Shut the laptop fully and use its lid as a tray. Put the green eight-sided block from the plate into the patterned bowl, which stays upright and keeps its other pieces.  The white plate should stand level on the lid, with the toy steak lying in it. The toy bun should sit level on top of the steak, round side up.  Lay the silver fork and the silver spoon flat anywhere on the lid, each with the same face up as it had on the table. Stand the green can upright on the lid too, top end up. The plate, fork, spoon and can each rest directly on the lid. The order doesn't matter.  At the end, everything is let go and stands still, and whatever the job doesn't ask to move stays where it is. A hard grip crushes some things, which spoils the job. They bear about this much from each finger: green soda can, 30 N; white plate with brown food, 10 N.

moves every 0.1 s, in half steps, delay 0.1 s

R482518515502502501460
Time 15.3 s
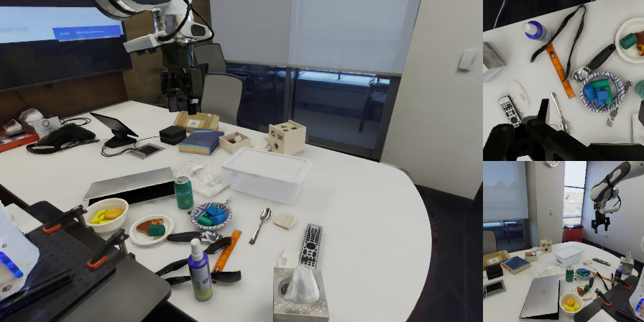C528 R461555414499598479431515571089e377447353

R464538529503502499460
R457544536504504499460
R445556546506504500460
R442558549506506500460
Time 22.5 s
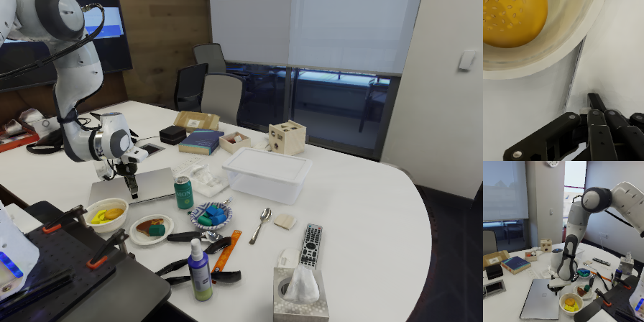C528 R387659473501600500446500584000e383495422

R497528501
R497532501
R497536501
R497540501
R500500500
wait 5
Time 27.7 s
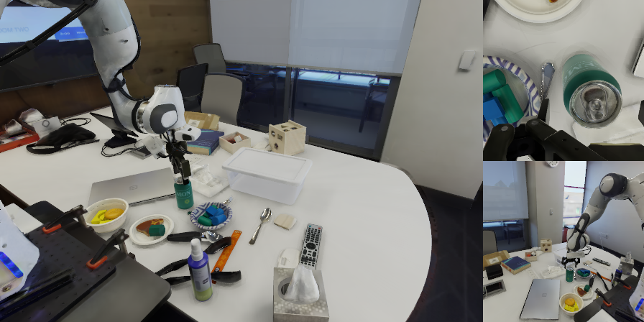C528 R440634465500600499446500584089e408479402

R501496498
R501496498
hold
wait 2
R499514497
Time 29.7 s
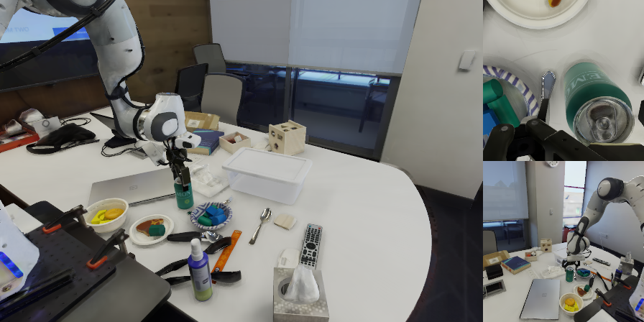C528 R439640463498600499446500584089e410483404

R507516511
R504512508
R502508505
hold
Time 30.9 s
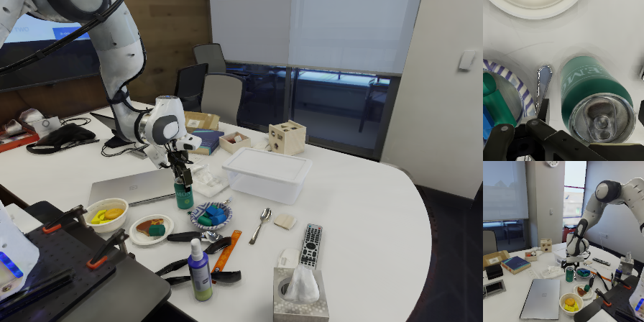C528 R440643465501600500445500584089e410485406

R499496497
R499496497
R499496497
R499496497
R499496497
R499498497
R498498495
R498500495
R498500495
R498500495
R499498497499500502475
R499498497499500502475
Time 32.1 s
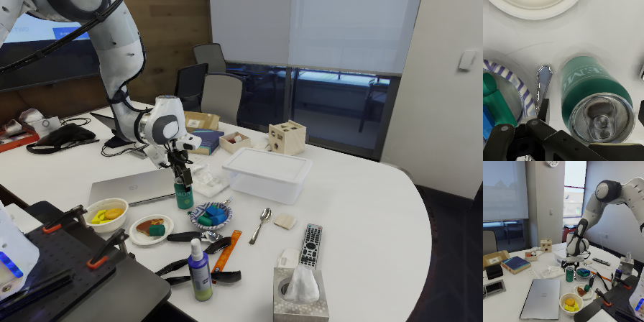C528 R440643465501600500446500584088e410485406

R499498497499500502477
R498500499499500502487
hold
hold
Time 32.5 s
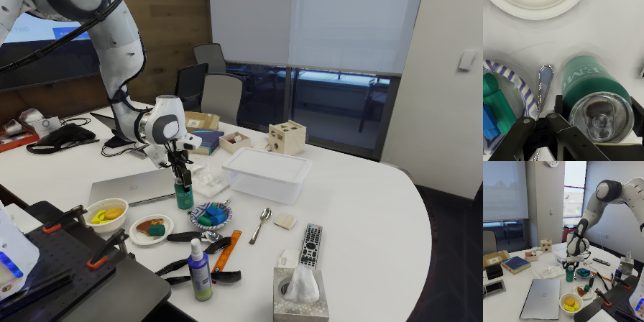C528 R440643465500600500446500584064e410485406

hold
hold
R499500502500500500509
R501500503500500500509
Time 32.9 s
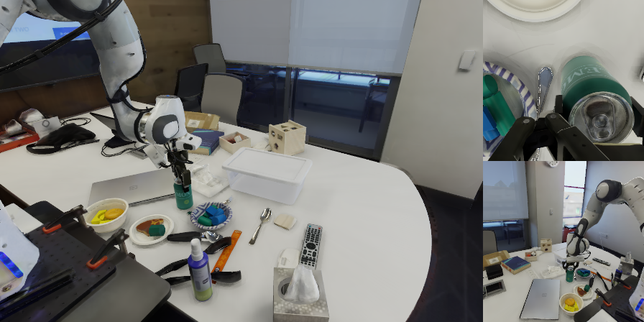C528 R440643465500600500446500584065e410485405

R501500503500500500507
hold
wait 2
R502500501500500500490
R502502501500500500490
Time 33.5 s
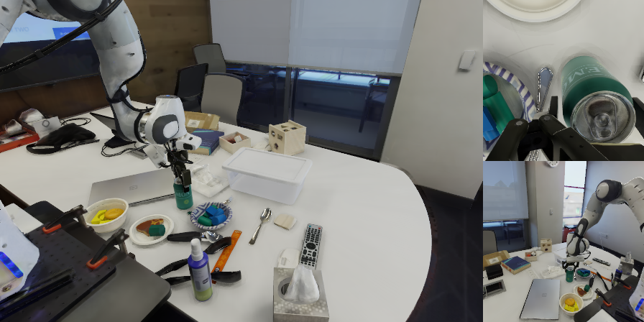C528 R440643465500600500446500584072e410485405

R502502501500500500492
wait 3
R495468502
R490434505
R463422514
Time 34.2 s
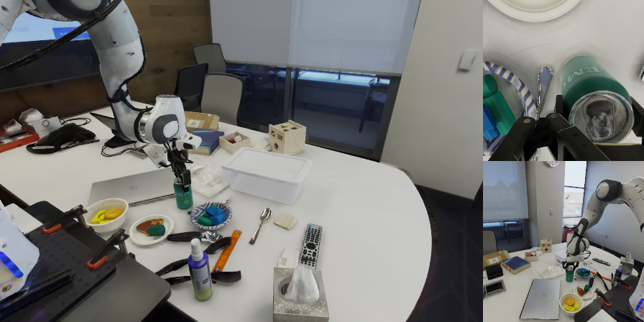C528 R440642465500600500446500584064e409484405

R436420517
R413430517
R425454507
R419474507
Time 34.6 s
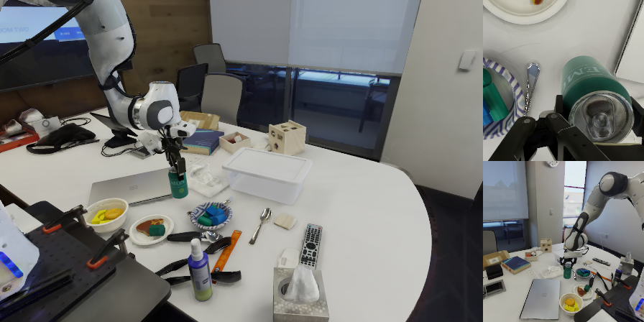C528 R434631470500600500444500583064e405478403

R416490510
R405498514
R421498512
R420496515
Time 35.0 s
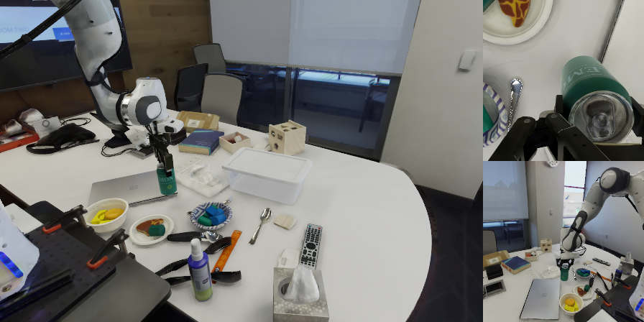C528 R422630472499600499444500583064e399475404

R419496517501506498500
R411496521503506499500
R426496516503506499500
R424496517503506497500
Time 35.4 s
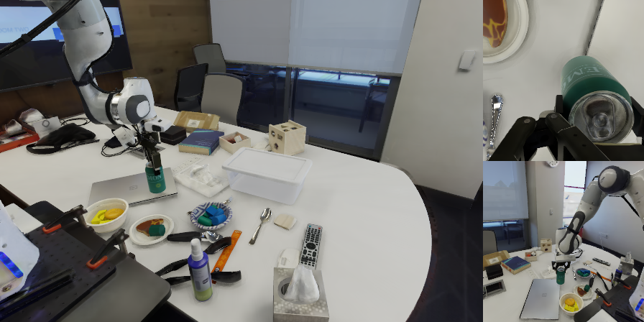C528 R410630476499600499444500583064e394475406

R421496518503506497500
R413496522503506497500
R429496519
R429498521
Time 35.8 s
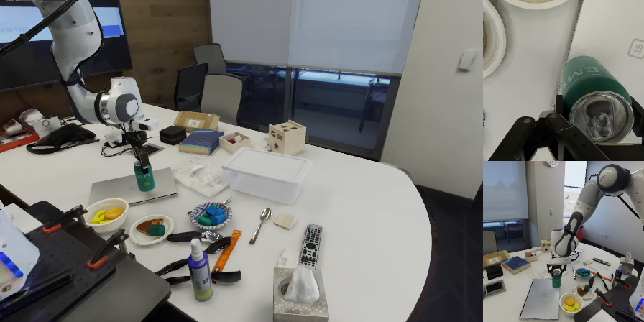C528 R398630479499600499444500583064e389475408

R429498525503506497500
R421498531503506499500
R435500527
R430502530
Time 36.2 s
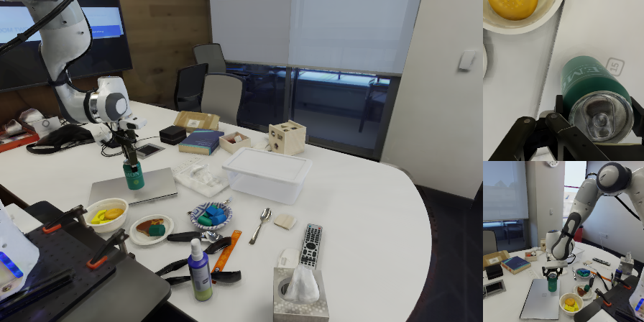C528 R387629482499600500444500583064e383475410

R426506528
R416508533
R430510528
R427512531
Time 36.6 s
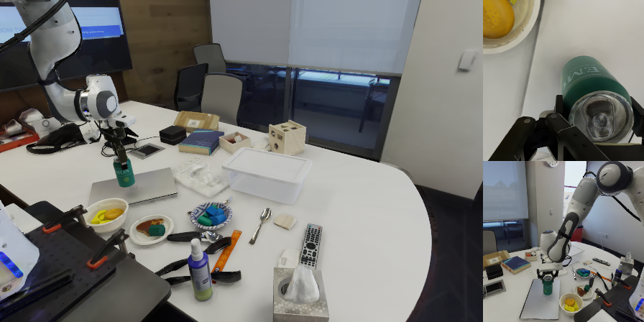C528 R376628486499600500444499583064e378475411

R424514532
R416514538
R429514532
R424514532
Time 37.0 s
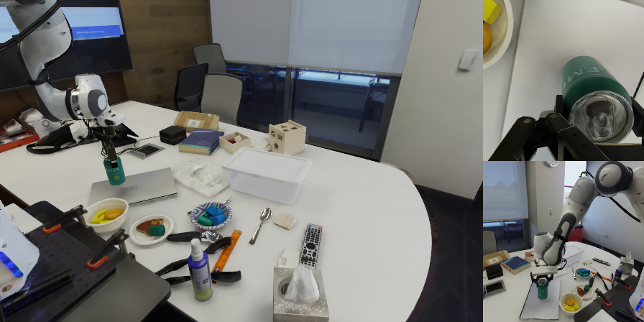C528 R365628489499600500444499583064e373477413

R422516533
R419516534
R431516530
R441524527
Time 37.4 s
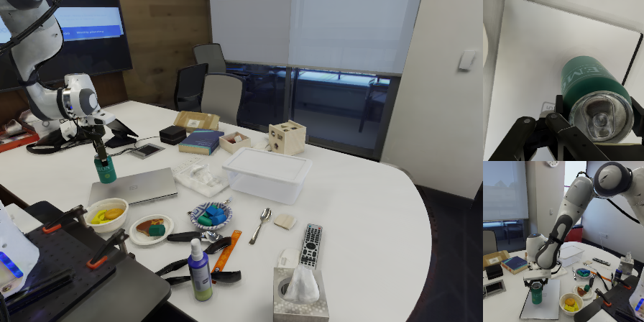C528 R354628493499600500444499583064e368479414

R451532523
R460536522
R465536519
R470532519
